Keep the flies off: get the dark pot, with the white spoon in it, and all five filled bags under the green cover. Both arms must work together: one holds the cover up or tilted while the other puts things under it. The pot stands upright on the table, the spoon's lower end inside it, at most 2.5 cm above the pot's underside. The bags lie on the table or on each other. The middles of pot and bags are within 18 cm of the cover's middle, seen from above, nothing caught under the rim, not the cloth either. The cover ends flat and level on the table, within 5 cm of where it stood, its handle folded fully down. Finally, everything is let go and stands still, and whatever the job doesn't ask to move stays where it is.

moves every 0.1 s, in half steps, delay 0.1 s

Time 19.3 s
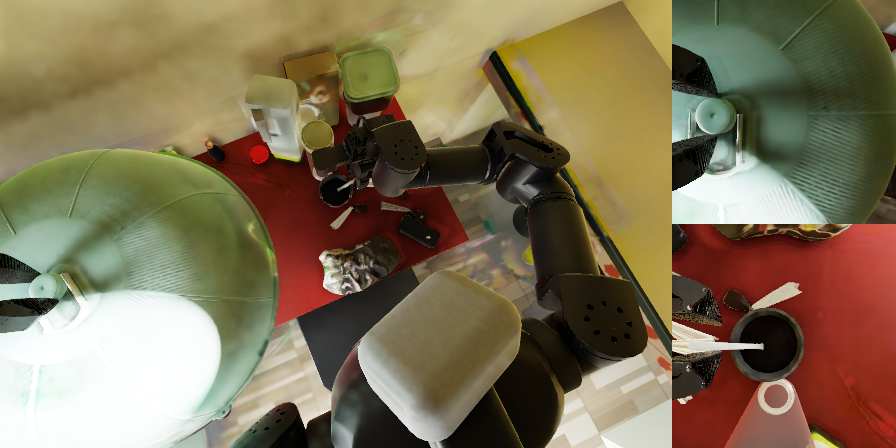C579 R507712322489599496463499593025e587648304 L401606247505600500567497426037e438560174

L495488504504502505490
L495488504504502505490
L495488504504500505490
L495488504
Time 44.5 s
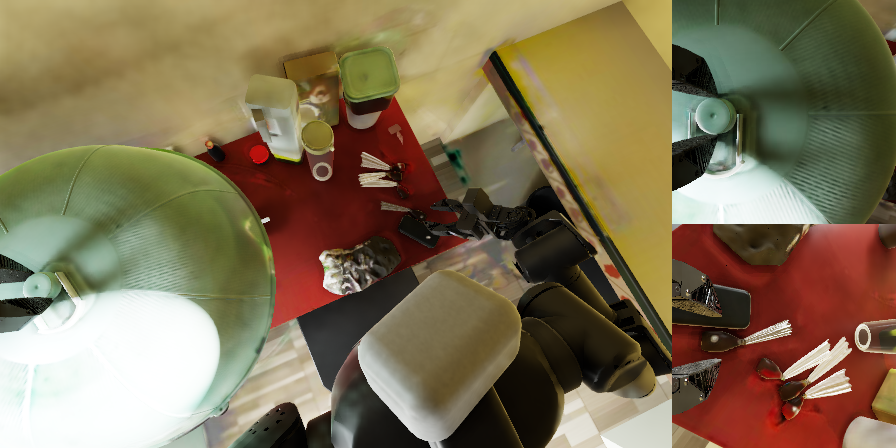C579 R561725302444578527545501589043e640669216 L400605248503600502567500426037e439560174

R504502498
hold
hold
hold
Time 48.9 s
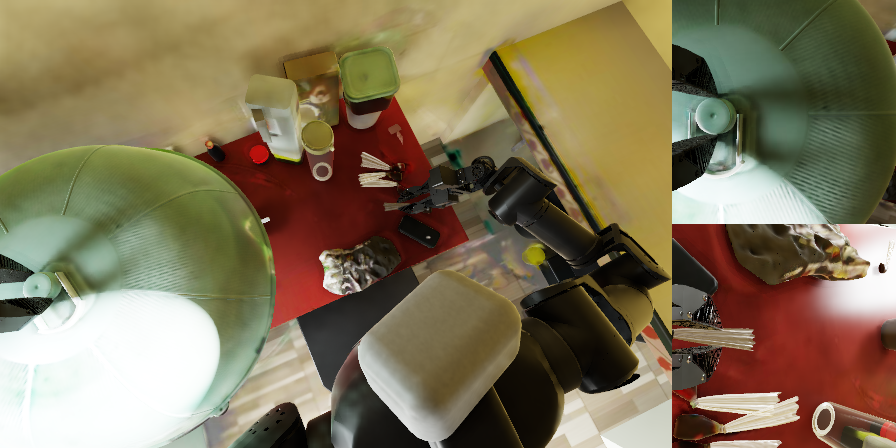C579 R541728309435575487481501598014e640667256 L400605248503600502567500426037e439560174

R507476504500462504490
R507476504501462503490
R503488507500480500490
R500498507
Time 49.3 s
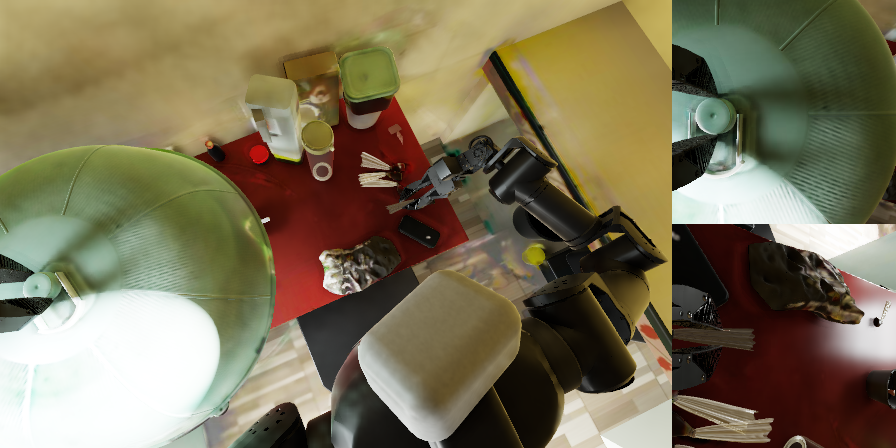C579 R542724309439573470456500590014e638665264 L400605248503600502567500426037e439560174

hold
hold
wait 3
R488502500499502502490e496506500
R455504496495506509490e482518503
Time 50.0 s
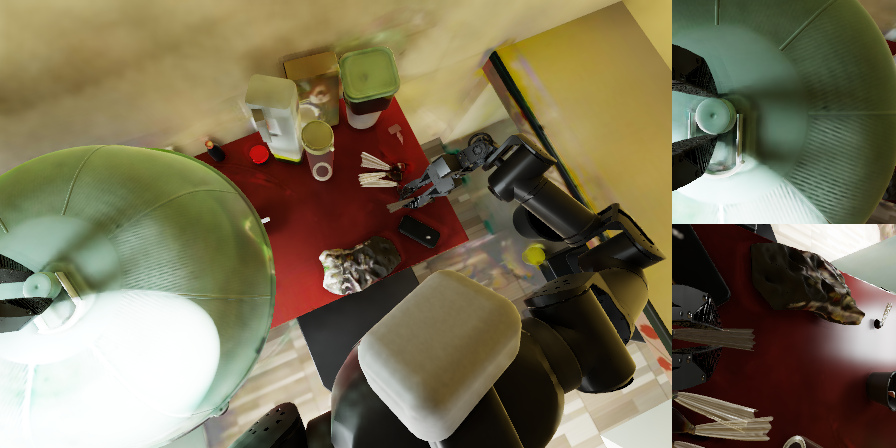C579 R542724309439573469456501590014e637665265 L400605248503600502567500426037e439560174

R411508492492510516490e463534507
R367508483486514522490e442548514
R328504474483514524490e421556522
R298496458481512523490e399556530
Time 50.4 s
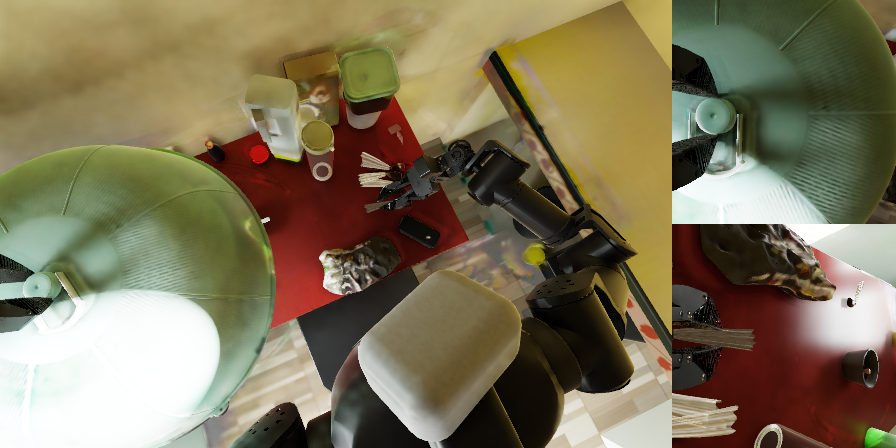C579 R521725308429564471464503593014e628672267 L400605248503600502567500426037e439560174

R279486436483508520490e382548535
R273476411486500515490e367536540
R279472387490494508490e356522543
R295470371496488502490e354504542
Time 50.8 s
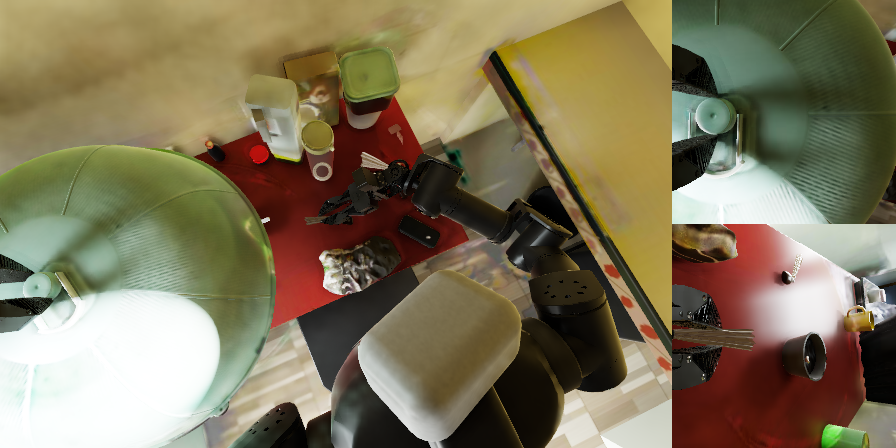C579 R478724295420551469469510595014e604681274 L400605248503600502567500426037e439560174

R325474361504484498490e357488537
R359482366511484493490e368476531
R394492378518482490490e385470523
R426498400520484491490e405468517
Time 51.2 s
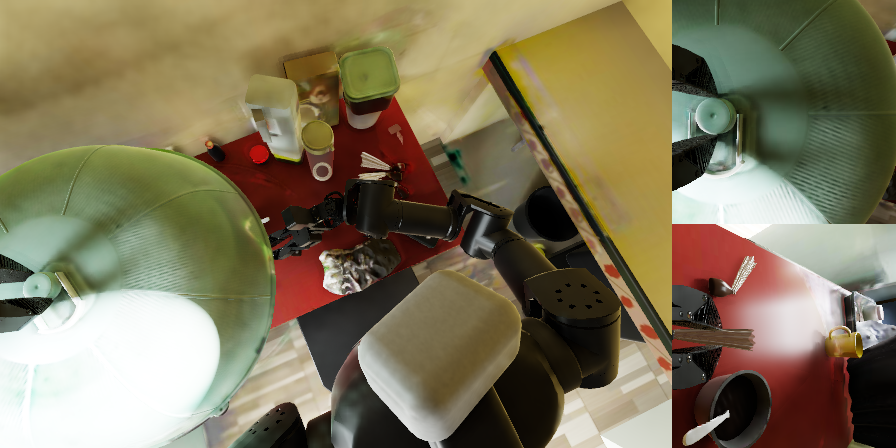C579 R444720268425555464461507592014e577679280 L400605248503600502567500426037e439560174

R453502428516488493490e433472510
R476506459510492495490e461482506
R492504486507498497490e485492502
hold
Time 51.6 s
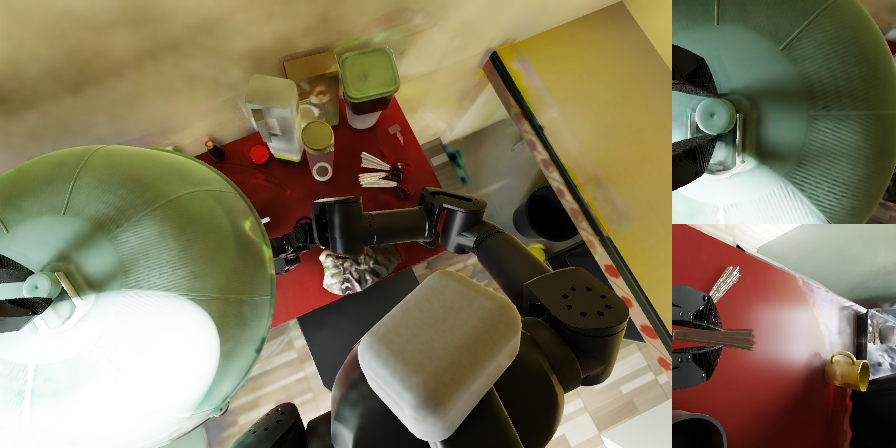C579 R436720256430562464455500589014e564675282 L400605248503600502567500426037e439560174

hold
hold
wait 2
R500512500
R500524500
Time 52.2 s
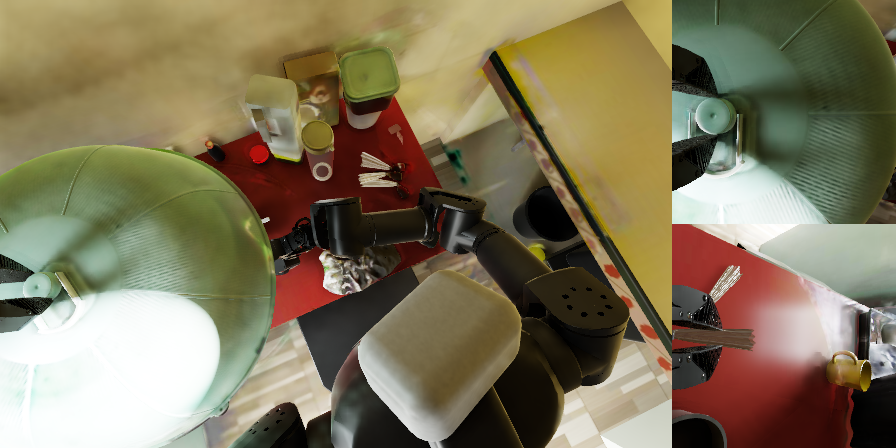C579 R435720256430562465455500589014e564675282 L400605248503600502567500426037e439560174

R502534501498500499490
R503534499
R503534499
R501534498
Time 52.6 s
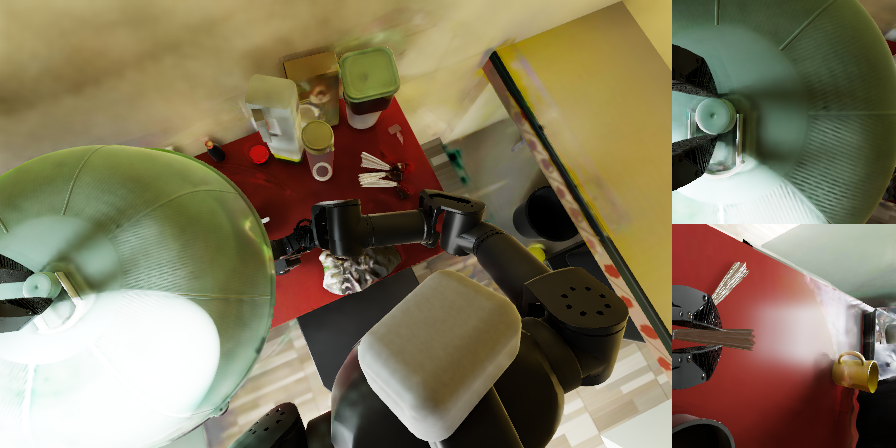C579 R435726256430562465455500589014e564676281 L400605248503600502567500426037e439560174

R501532498e500496504
R501526498e500494507
R501514503500500500521
R501504503500500500521
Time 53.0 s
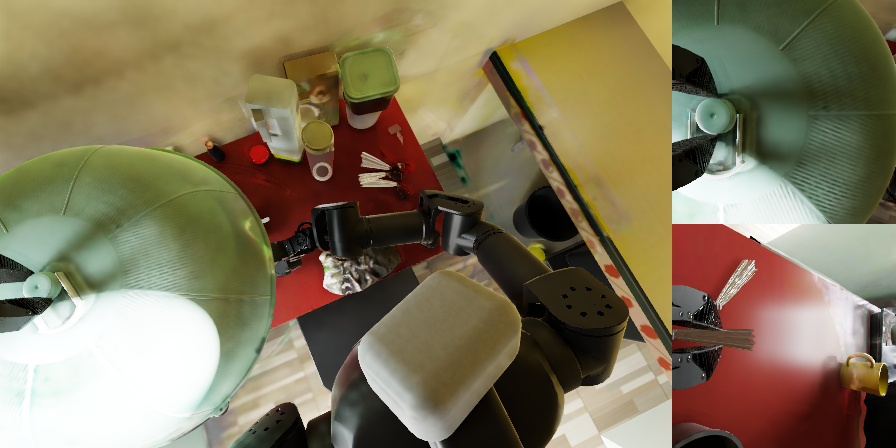C579 R436731255430562464455501589014e564676281 L400605248503600502567500426037e439560174

R500500500499500502518
R500500500500500500508
hold
hold
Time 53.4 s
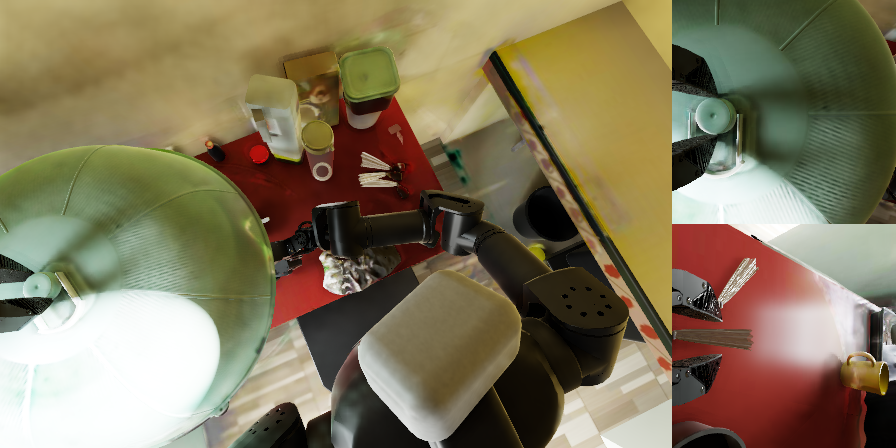C579 R436731256430562464455500589033e565676281 L400605248503600502567500426037e439560174

hold
hold
R502488501499500502510
R505478503500500500510
R506470509500500500508
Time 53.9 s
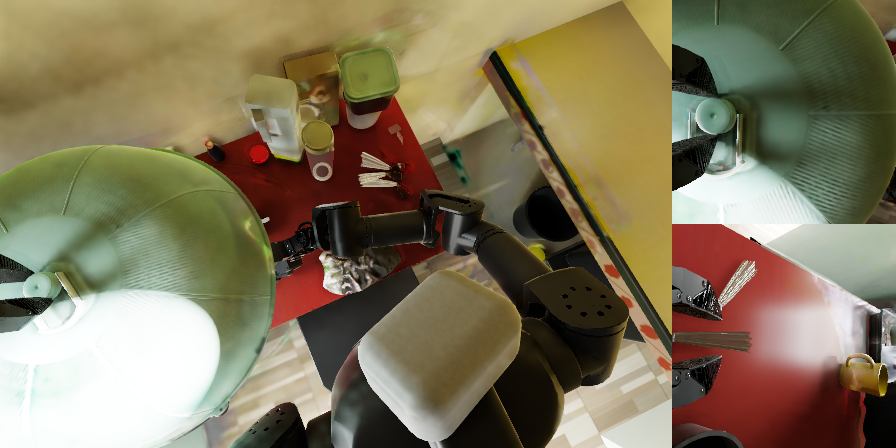C579 R436730255430562464455501589038e565675282 L400605248503600502567500426037e439560174

R505466508
R506470509
R506470506
R505468508e506482520
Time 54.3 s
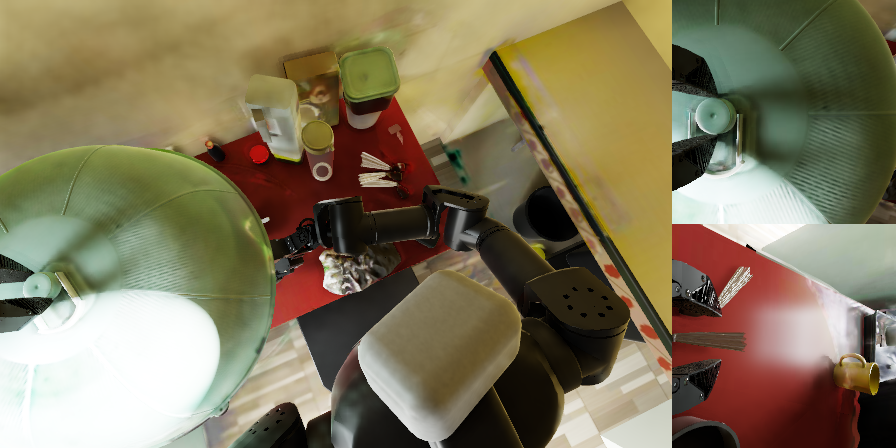C579 R438724256430562464454501589043e566674284 L400605248503600502567500426037e439560174

R505472508e505482519
R504488509
R501498503
hold
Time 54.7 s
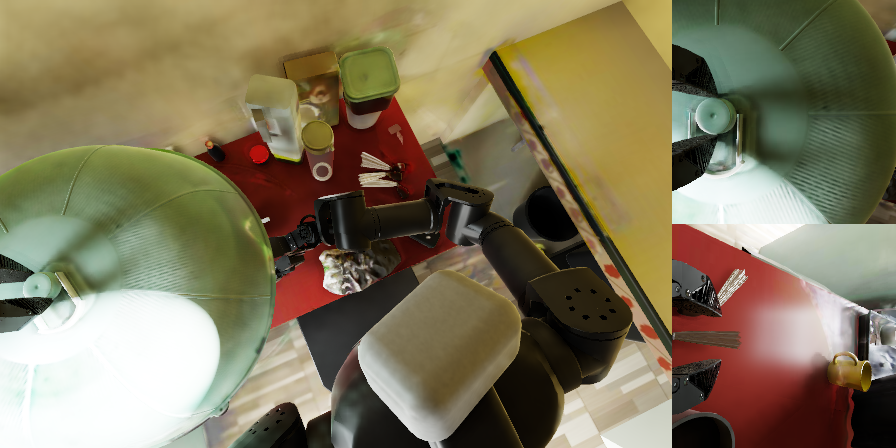C579 R438720257430561464455501589043e567672286 L400605248503600502567500426037e439560174

hold
R500496500e504504498
R498486499495504504500e508512491
R496470500490510508500e516524482
R497460508486514510500e525536471
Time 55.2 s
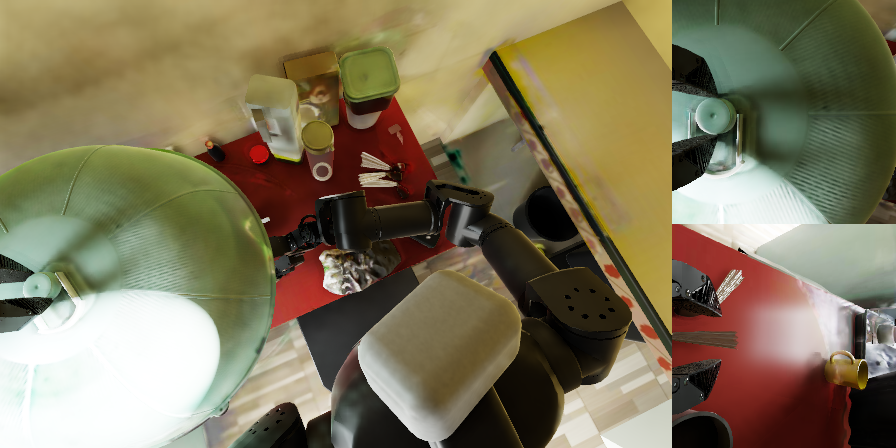C579 R438718257428560464456502590043e568673285 L400605248503600502567500426037e439560174

R500450519484520514500e531544461
R510446537482526515500e540550450
R525450558481532512500e547552440
R542458585481540512500e555552430
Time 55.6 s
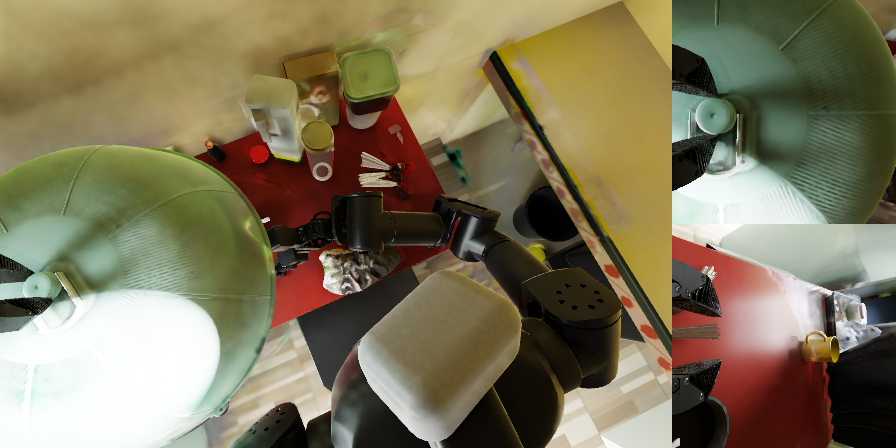C579 R439708262419550470470508595043e574682277 L400605248503600502567500426037e439560174

R564474605483546508500e563550421
R593496623485550505500e569546411
R621514631487552499500e572538406
R652538634489556491500e576528404
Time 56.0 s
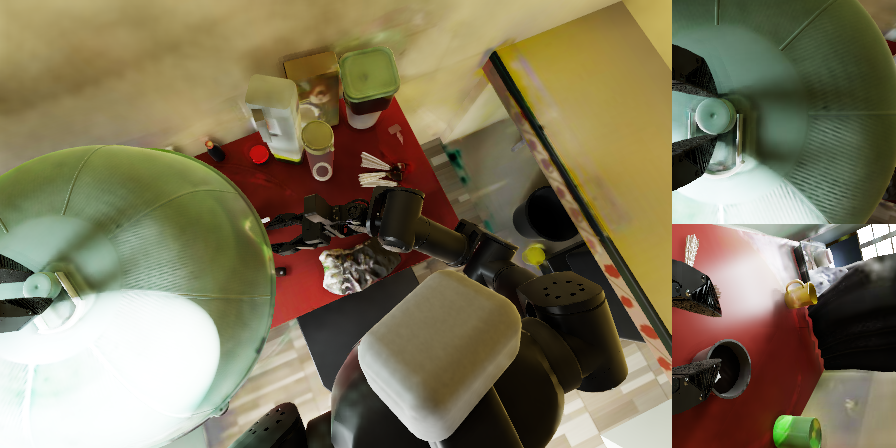C579 R453704283410543492500518598043e586691261 L400605248503600502567500426037e439560174

R677548628494558487500e578518400
R701560612494556482500e579508398
R715564593496552476500e576496404
R724562575499550471500e572488410
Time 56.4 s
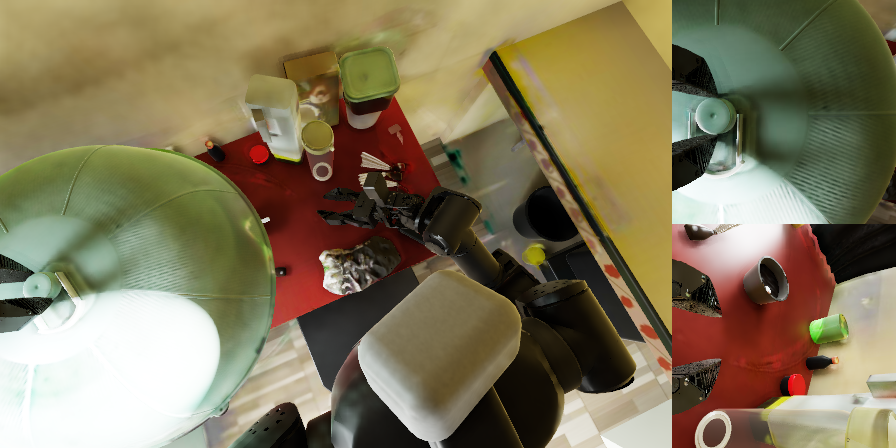C579 R489714307419553524539520590043e601694242 L400605248503600502567500426037e439560174

R718550555502546471500e566480416
R703538534501538472500e559476424
R679526519501532472500e550474439
R649516510501526475500e539476451
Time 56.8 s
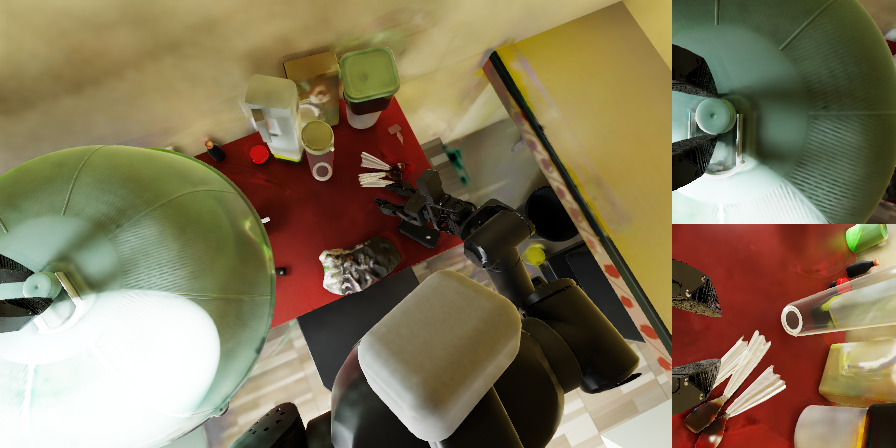C579 R531723318441567546567509574043e613690226 L400605248503600502567500426037e439560174

R608508504502518482500e530480462
R567504502502510489500e519486477
R531502500500504496500e509492489
R510502499
